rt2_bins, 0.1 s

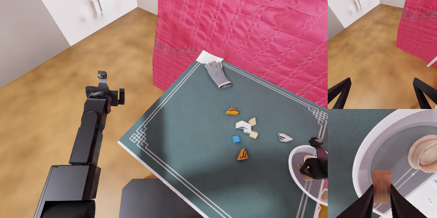R 286 -541 49, 0 0 -100, -5 -100 0, 25. L 612 261 149, 84 8 -54, 1 -99 -14, 99. Base. Camera 218 26 667, 50 -1 -87, -1 -100 1

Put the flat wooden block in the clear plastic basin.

0 129 127 127 127 127 128 222 128 128 128 128 128 128 2 128 128 128
